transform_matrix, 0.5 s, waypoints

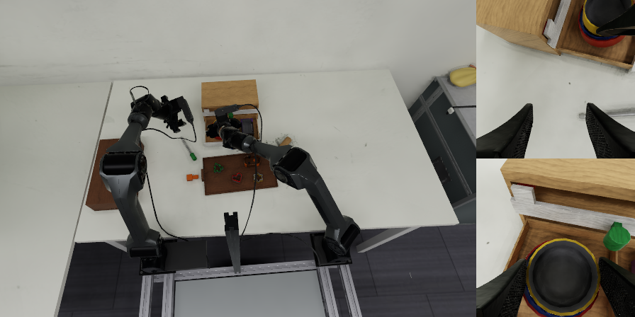R 493 72 63, 73 20 -65, 27 -96 1, 68. L 488 226 131, 44 -30 -85, -88 -33 -34, 51. Camera -171 18 954, 49 -1 -87, -5 -100 -1
right matrix: 0.624 0.268 0.734 0.493 0.180 -0.963 0.199 0.072 0.760 0.008 -0.649 0.063; gripper: 0.068
left matrix: 0.176 -0.883 0.435 0.488 -0.896 -0.326 -0.300 0.226 0.407 -0.338 -0.849 0.131; gripper: 0.051

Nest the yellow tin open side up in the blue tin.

right matrix: 0.669 0.275 0.690 0.489 0.189 -0.961 0.199 0.074 0.719 -0.003 -0.695 0.061; gripper: 0.057
left matrix: 0.175 -0.883 0.435 0.488 -0.897 -0.326 -0.300 0.226 0.407 -0.338 -0.849 0.131; gripper: 0.050
